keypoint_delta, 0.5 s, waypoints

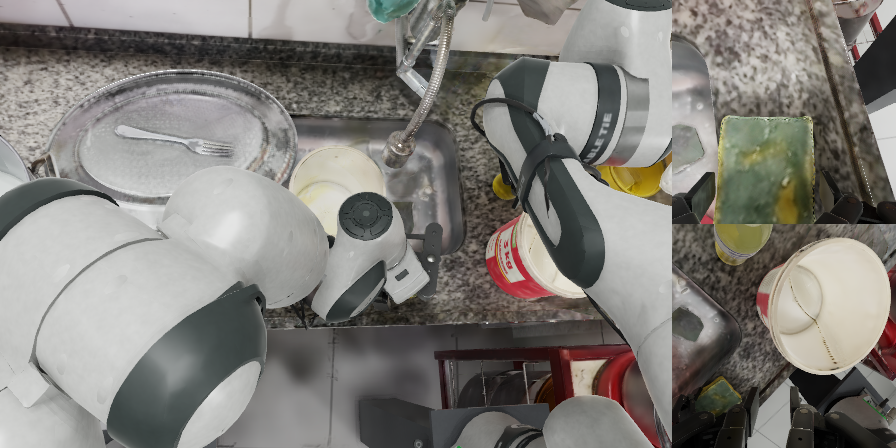R 407 701 223, 17 93 -32, 71 -34 -62, 30. L 256 948 153, 34 94 -7, -17 -1 -99, 86. Camera 1084, 15 96 25, 99 -16 0

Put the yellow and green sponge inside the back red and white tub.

R500500500503499497497502503 L501501500507500540493500461
